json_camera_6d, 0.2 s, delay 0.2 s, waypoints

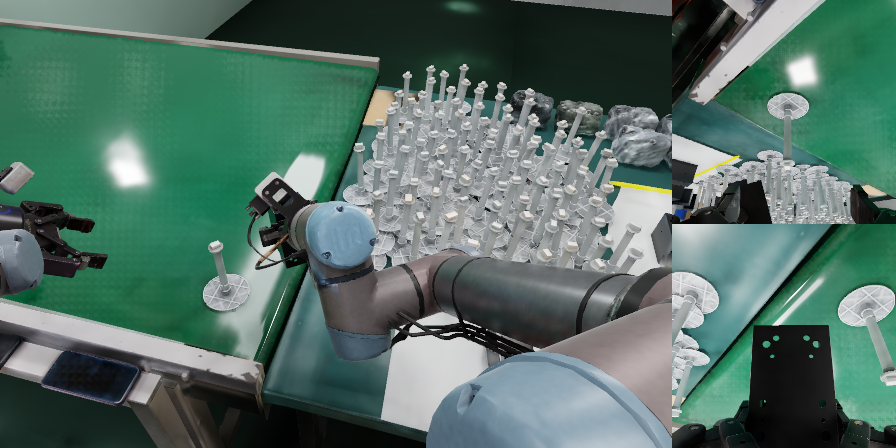R -76 1 833, -28 -4 96, -93 26 -26, 63. L -380 30 756, 67 16 73, -53 -58 62, 88. Camera 792, 0 -72 -69
{"right": {"position": [-0.076, 0.001, 0.833], "rotation": [0.238, 0.965, 0.113, -0.931, 0.260, -0.257], "gripper": 0.063}, "left": {"position": [-0.380, 0.030, 0.756], "rotation": [-0.521, 0.796, 0.309, -0.529, -0.585, 0.615], "gripper": 0.088}}

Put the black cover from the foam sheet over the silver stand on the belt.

{"right": {"position": [-0.210, -0.033, 0.805], "rotation": [0.194, 0.891, 0.412, -0.858, 0.357, -0.370], "gripper": 0.023}, "left": {"position": [-0.381, 0.030, 0.756], "rotation": [-0.521, 0.796, 0.309, -0.529, -0.584, 0.616], "gripper": 0.088}}
